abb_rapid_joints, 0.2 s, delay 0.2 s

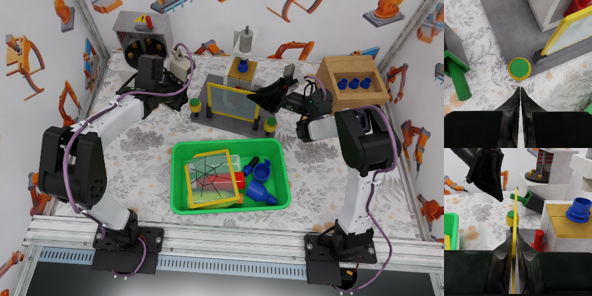R joints 16 120 58 86 -59 21, 413 -36 192, 23 96 19, 97 -23 0, 4. L joints -11 91 64 -11 20 15, 419 173 150, 65 -48 -59, -59 -81 1, 0. Camera -131 35 850, 47 1 -88, 5 -100 1
T_ROB_R: MoveAbsJ [16.1,120.5,57.8,86.3,-59.3,20.9], vmax, fine, tool0;
T_ROB_R: g_MoveTo 4.2;
T_ROB_L: MoveAbsJ [-10.9,90.9,63.9,-10.8,19.5,15.2], vmax, fine, tool0;
T_ROB_L: g_MoveTo 0.0;

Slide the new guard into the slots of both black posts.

T_ROB_R: MoveAbsJ [16.2,123.2,55.5,87.1,-59.2,16.8], vmax, fine, tool0;
T_ROB_R: g_MoveTo 0.0;
